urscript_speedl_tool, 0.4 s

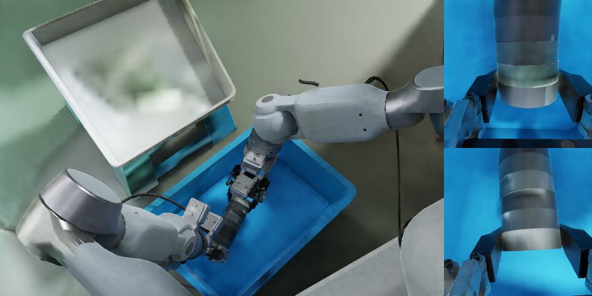R 44 1349 264, -23 86 -45, -88 1 47, 52. L -12 1352 152, 31 95 2, 85 -26 -45, 52. Camera 1380, 0 96 29, 100 0 0

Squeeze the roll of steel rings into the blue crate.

speedl(in_tool([0.000, 0.000, 0.000, 0.01, 0.02, 0.00]), a=5) # right
rq_move(87) # right
speedl(in_tool([-0.001, 0.003, 0.001, -0.02, 0.00, 0.00]), a=5) # left
rq_move(89) # left
